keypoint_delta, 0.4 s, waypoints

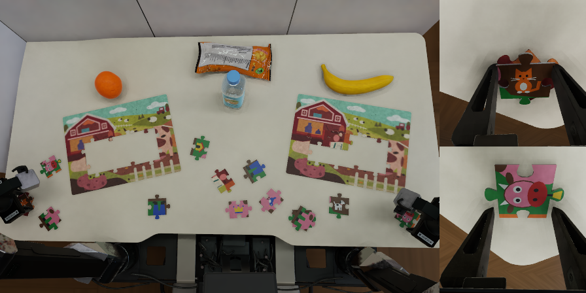R 453 832 -35, 0 100 0, 61 0 80, 54. L -579 836 14, 0 100 0, 58 0 -82, 49. Camera 849, -5 98 19, 100 5 0

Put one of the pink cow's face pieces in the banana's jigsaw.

R500507502509499511488500485 L499500501498499503506501493
